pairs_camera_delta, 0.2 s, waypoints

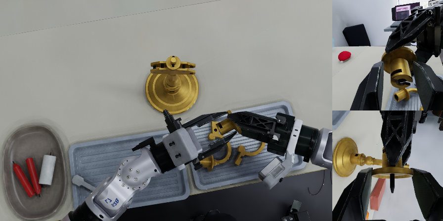R 117 19 689, -92 -26 30, -23 -28 -93, 44. L 99 25 685, 89 -45 8, 46 88 -10, 32. Camera 822, 0 -23 -97

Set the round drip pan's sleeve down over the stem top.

R: position x=+1 y=-2 z=+0 rotation rx=+0.2 ry=-0.1 rz=+0.2 grip=-13 | L: position x=-1 y=+1 z=+2 rotation rx=-0.4 ry=-0.3 rz=-0.1 grip=+1
